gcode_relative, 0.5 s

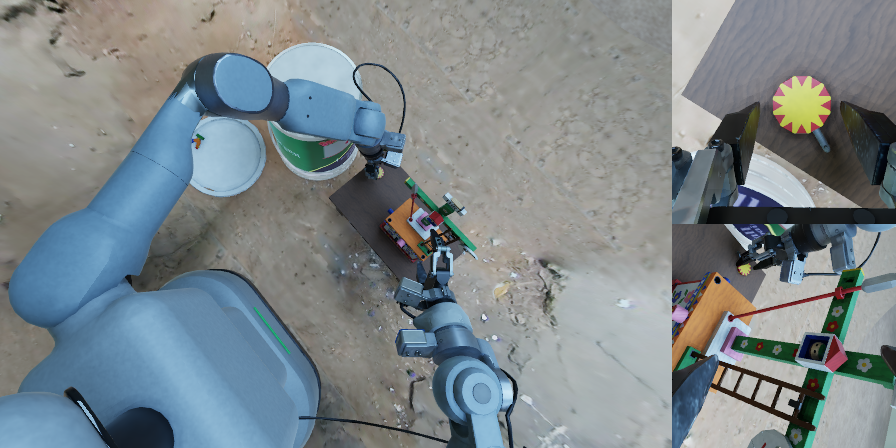R 455 -74 474, 50 61 -62, 47 41 78, 100. L 579 163 158, 11 -20 -97, -82 -57 3, 52. Camera 274 3 1205, 9 11 -99, 77 -64 0

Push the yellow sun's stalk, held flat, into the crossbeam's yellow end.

T1 G91 G1 X0.0 Y0.0 Z0.0 A0.0 B0.0 C0.0 S101.4
T2 G91 G1 X-0.3 Y0.6 Z-3.4 A0.0 B-0.1 C0.0 S51.3
